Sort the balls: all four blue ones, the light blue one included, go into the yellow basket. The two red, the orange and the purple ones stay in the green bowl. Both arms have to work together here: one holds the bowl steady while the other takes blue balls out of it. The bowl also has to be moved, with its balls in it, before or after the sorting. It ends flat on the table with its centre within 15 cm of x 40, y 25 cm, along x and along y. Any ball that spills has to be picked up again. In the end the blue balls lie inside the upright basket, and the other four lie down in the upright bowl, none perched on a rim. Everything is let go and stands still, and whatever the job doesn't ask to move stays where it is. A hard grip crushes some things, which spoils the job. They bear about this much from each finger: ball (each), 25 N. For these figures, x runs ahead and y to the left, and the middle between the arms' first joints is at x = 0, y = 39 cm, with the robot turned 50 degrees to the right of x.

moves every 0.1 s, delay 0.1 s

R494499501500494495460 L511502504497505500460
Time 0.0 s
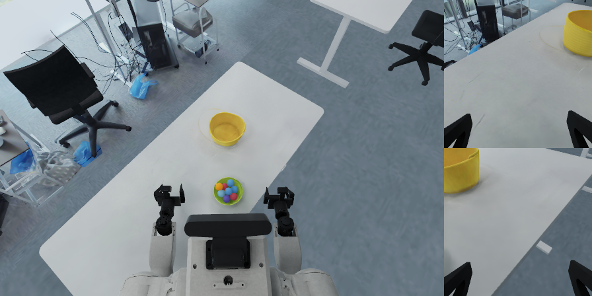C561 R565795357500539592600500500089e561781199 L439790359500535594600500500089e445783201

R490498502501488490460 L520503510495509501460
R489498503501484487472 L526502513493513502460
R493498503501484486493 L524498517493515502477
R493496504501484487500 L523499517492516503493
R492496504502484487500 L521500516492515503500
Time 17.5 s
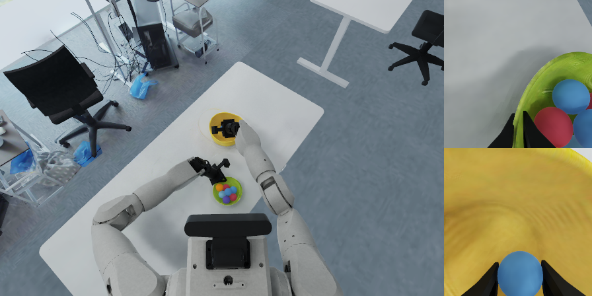C561 R500817456459578547491445583040e552753327 L504821377562578495533468411007e394751306

R505483496
R508472491
R513458490
R521458487
R522456480499501499500
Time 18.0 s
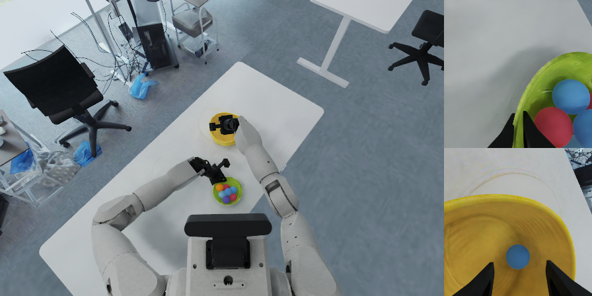C561 R498802452458578547489444582047e559756325 L504821377562578495533468411007e394751306

R519455475500499499500
R513464468501492496500
R511476463500486492500
R511487462500484490500
R508494462501484490500
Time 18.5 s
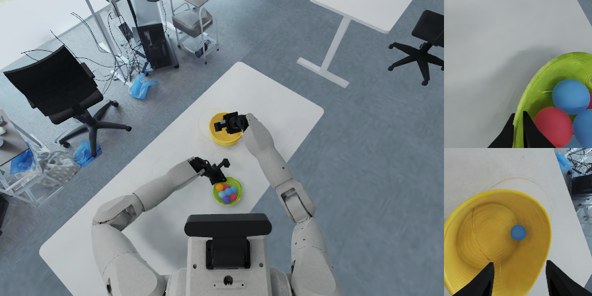C561 R504782439458580543474444579047e574759320 L504821377562578495533468411007e394751306

R506500476500491494500
R505502477500491494500
R505503471500486492500
R503500464500483490500
R507501466500484490500
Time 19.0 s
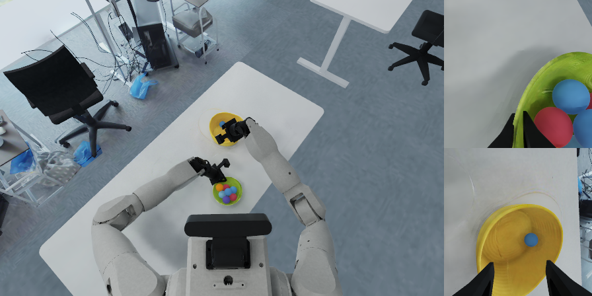C561 R504780424460585534449448569047e584759317 L504821377562578495533468411007e394751306

R506500468500484490500
R504500468500484491500
R503499469501484491500
R504499469501484490500
R505499469500484490500
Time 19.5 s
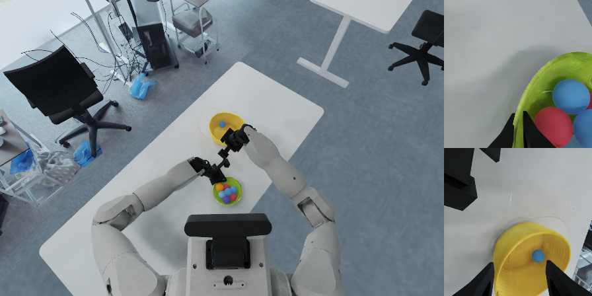C561 R505780407467591525423459549047e592757315 L504821377562578495533468411007e394751306

R504498470500483491500
R504495471501483491500
R504496470501484490500e521483504
R504498468501484490500e523480505
R507496471502484490500
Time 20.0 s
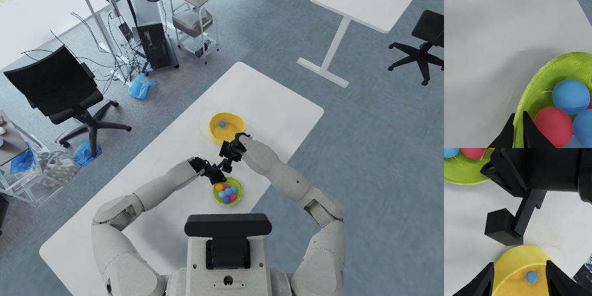C561 R504781390477596516406473521047e599754315 L504821377562578495533468411007e394751306

R508495471502484491500
R505499467501484491500
R504505464501484490500e519479505
R503509463500484491500e520476507
R506502479501490494500
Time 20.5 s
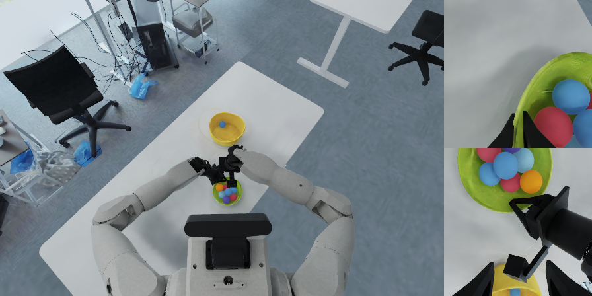C561 R506783372489599513401490492047e606748316 L504821377562578495533468411007e394751306

R508501485502494496500
R507510478501493495500e513487501
R506515471500492495500e513485501
R505523477500496497500
R504523489
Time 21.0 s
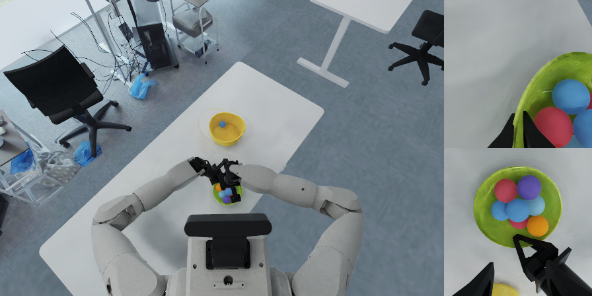C561 R507789359495599512403498476047e612742316 L504821377562578495533468411007e394751306

R504529487
R504525486e505501495
R503523493e503498499
R503516504
R502511510
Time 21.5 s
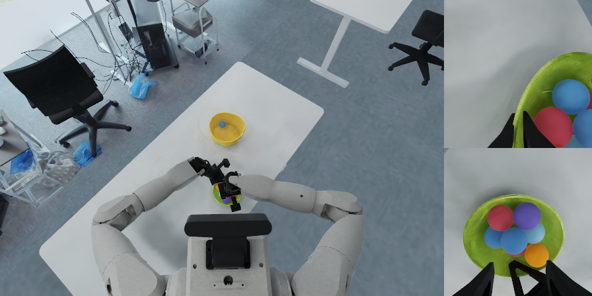C561 R508801354495599512403498475047e613744314 L504821377562578495533468411007e394751306

R501513503
R501512501
R501511500
R500509500
R500509499
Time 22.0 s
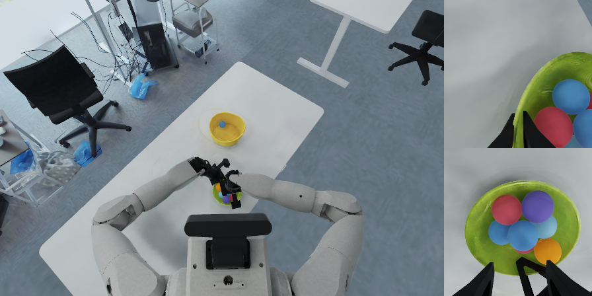C561 R509804358495599514403499478047e613745313 L504821377562578495533468411007e394751306

R500510499
R500510499
R500507498
R500503498
R500502498
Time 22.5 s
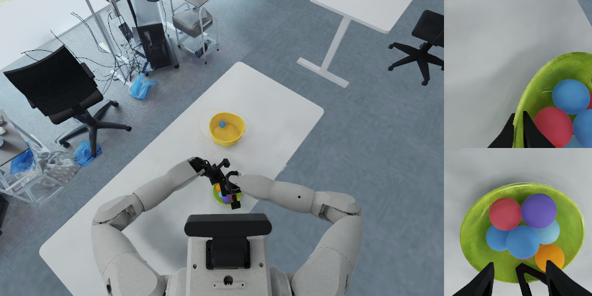C561 R509807358495599514402499478047e613746313 L504821377562578495533468411007e394751306

R500501499
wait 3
R498508500
R497515501
R497516500
R498514499
R498510501
